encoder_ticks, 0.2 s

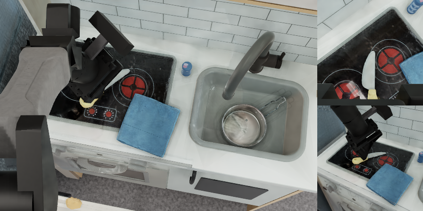R joints 11 111 72 -35 18 46, 377 47 91, 31 -26 -91, -62 -78 1, 33. Camera 92 -148 905, 32 6 -95, 18 -98 0
2170,3307,2865,1648,2257,2575,33

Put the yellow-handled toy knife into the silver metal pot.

2160,3308,2846,1667,2252,2563,32
